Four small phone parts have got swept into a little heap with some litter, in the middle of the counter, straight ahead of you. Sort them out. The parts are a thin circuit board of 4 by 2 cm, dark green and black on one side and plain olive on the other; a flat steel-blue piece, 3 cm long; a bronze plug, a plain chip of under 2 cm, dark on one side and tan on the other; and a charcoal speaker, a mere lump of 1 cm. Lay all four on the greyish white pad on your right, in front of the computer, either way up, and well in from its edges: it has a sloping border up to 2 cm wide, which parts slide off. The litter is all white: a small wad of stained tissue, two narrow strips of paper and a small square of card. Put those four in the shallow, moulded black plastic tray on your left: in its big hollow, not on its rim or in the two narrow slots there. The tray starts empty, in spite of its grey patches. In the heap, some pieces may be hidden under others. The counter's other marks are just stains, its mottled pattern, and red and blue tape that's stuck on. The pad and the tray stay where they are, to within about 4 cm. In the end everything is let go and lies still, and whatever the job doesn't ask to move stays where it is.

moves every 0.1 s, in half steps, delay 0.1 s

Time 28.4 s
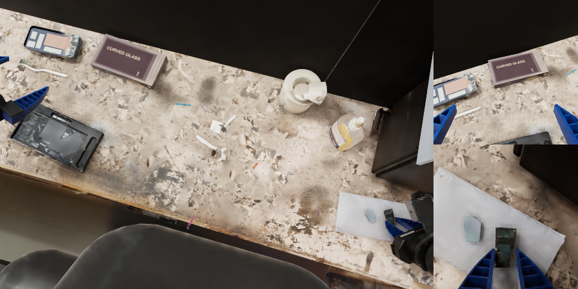C575 R600721262486590542595500533025e605605190 L409669330550558565580498440102e391652227

hold
hold
hold
R499490497
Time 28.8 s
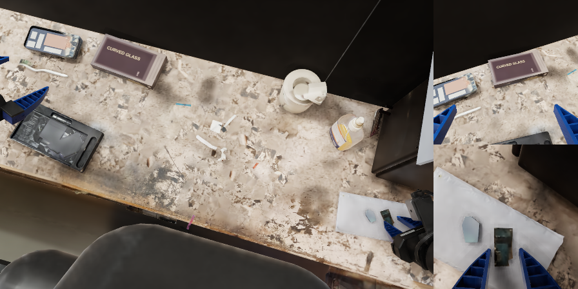C575 R600721262486590542594499533029e606604190 L409669330550558565580498440102e391652227

R499478497
R492446502500500500492
R484422507502500501492
R468418512501496498495
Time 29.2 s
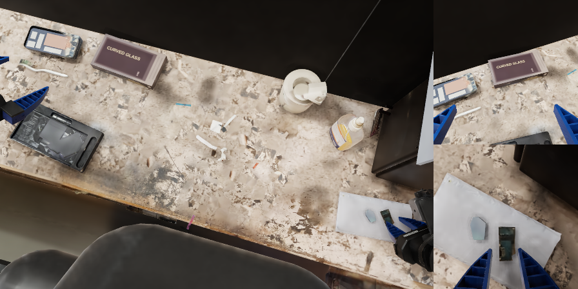C575 R599715262486590542595500532025e606599191 L409669330550558565580498440102e391652227

R453426511
R463456509
R486484504
hold
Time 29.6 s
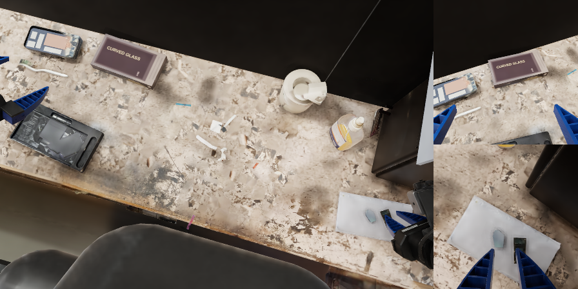C575 R592703264486590542594500533022e607587192 L409669330550558565580498440102e391652227

hold
hold
R498502503499502502500e500504500
R492510514500506504500e502520501
R484522530502508508500e503544504
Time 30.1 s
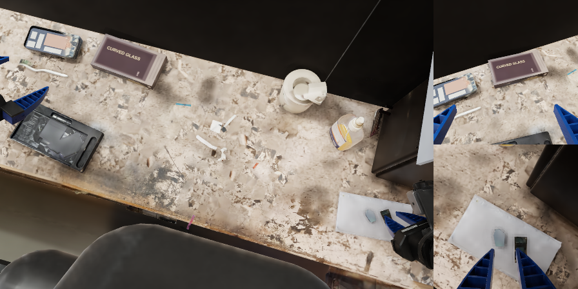C575 R592703264485590541595501532022e607589193 L409669330550558565580498440102e391652227

R468534546502510513500e502566513
R447544562499512518500e501584528
R421550580498508520500e494598547
R394550592498504520500e486604570
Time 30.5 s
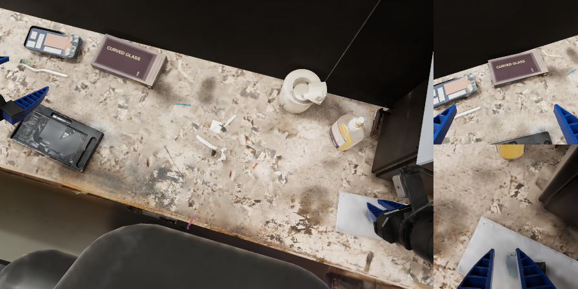C575 R584711273480589542596510525022e606602197 L409669330550558565580498440102e391652227

R368546603496498520500e474600596
R345538606493490517500e461592620
R331528607491484511500e444576638
R323514601492478502500e429556648
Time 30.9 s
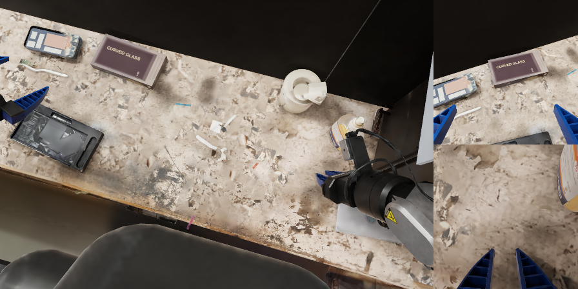C575 R557721291468588536594523526022e600620216 L409669330550558565580498440102e391652227

R328502592492474493500e414534651
R339490580496472486500e403510645
R358482570500472479500e398492631
R383478559503474474500e397478612
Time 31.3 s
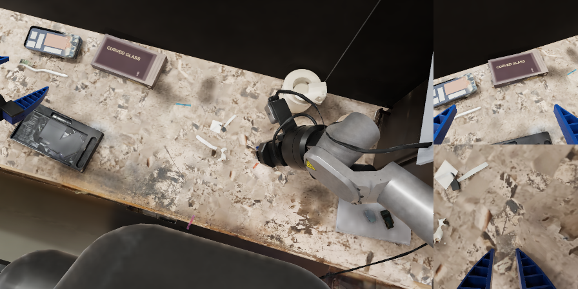C575 R525722308468591526589520540022e584627244 L409669330550558565580498440102e391652227

R406474551505478475500e404472591
R431474542508480477500e419470567
R454478534508486482500e438474546
R475488520505492487500e460484526
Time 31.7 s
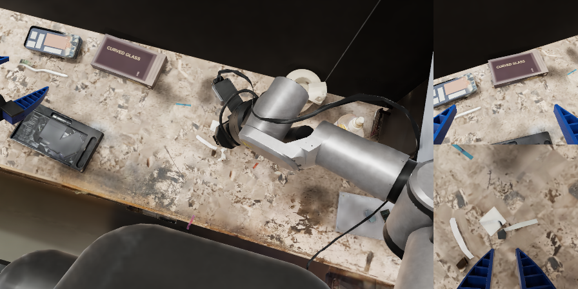C575 R507717317480595525585504553022e567622260 L409669330550558565580498440102e391652227

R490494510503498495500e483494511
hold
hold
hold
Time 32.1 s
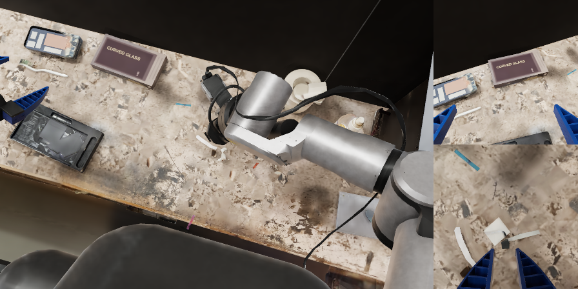C575 R505716318483595526584500555022e563621263 L409669330550558565580498440102e391652227

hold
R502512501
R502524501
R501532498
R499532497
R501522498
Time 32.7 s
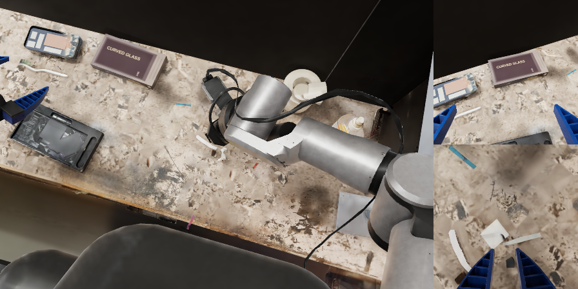C575 R505721319483595527584500555022e561623262 L409669330550558565580498440102e391652227

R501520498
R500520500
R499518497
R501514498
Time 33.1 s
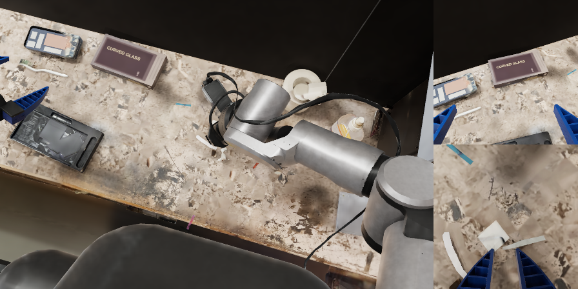C575 R505724319483595526584500555022e560625262 L409669330550558565580498440102e391652227

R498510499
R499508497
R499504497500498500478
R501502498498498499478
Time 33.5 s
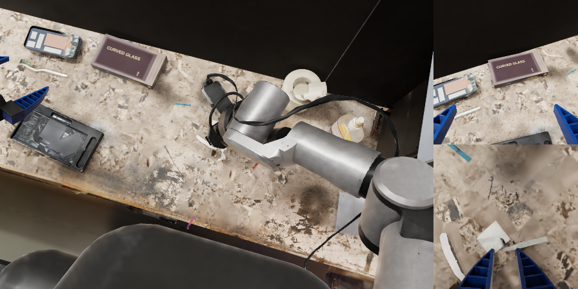C575 R505725319483595526584500555017e559626262 L409669330550558565580498440102e391652227

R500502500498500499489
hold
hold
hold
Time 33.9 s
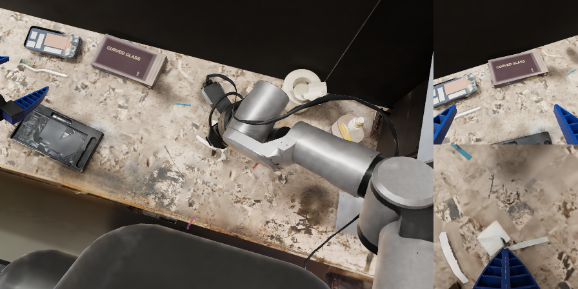C575 R505725319483595526584500555000e560625262 L409669330550558565580498440102e391652227

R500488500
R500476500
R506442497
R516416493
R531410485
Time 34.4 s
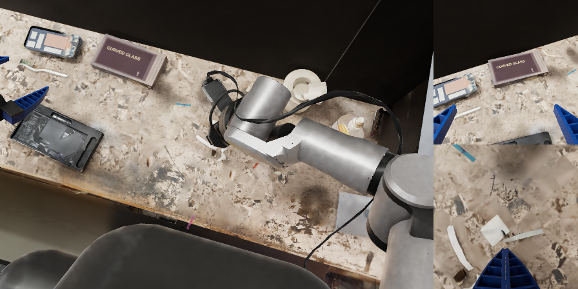C575 R507716317483595525584500555000e564621262 L409669330550558565580498440102e391652227

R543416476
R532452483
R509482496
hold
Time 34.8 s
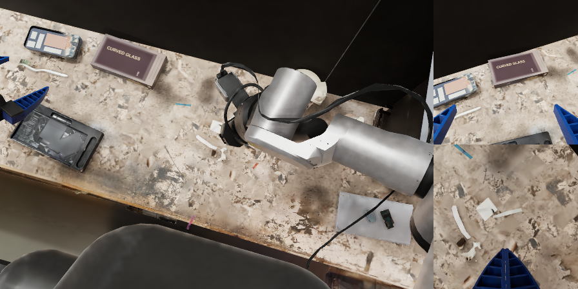C575 R513705314483595526584500555000e573614261 L409669330550558565580498440102e391652227

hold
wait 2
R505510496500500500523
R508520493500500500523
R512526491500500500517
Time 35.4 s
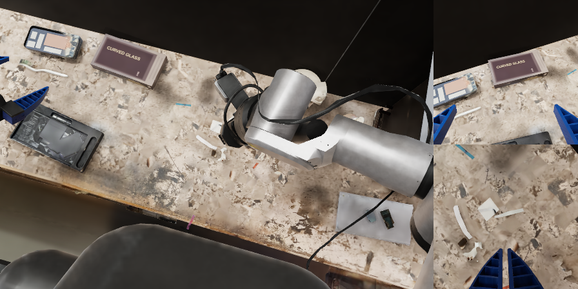C575 R513706314483595526583500555012e573614260 L409669330550558565580498440102e391652227

R512526491
R511524492
R511522492
R509516496
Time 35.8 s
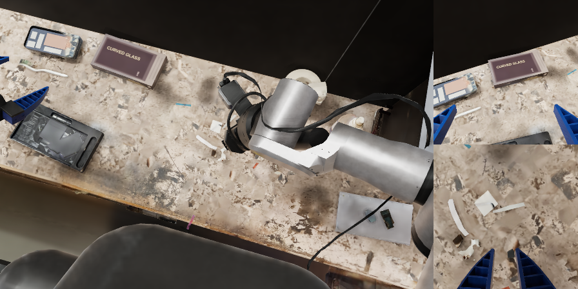C575 R514711312482595526583500555022e574616259 L409669330550558565580498440102e391652227

R509514496
R508514498
R509516496
R509514496
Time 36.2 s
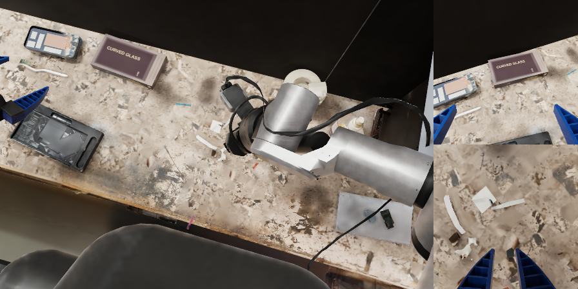C575 R515713312482595526584500555022e574618258 L409669330550558565580498440102e391652227

R507512495
R508512498
R506512497
R508510498
